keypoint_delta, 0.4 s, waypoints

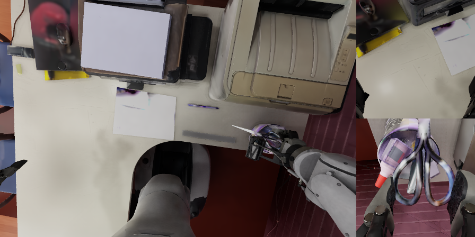R 318 540 -150, 7 99 7, 16 -8 98, 62. L -495 387 -137, 39 55 73, 88 1 -48, 121. Camera 747, -5 99 -14, 100 5 0

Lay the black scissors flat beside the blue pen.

R478618527386472548377484468
